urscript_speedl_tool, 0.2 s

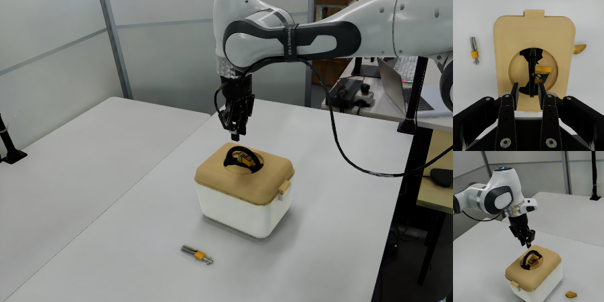R -6 509 852, -2 100 0, 54 1 84, 32. Camera 787, -4 55 83, 100 7 0

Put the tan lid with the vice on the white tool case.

speedl(in_tool([0.003, 0.001, 0.007, 0.00, 0.01, -0.01]), a=5)
rq_move(162)
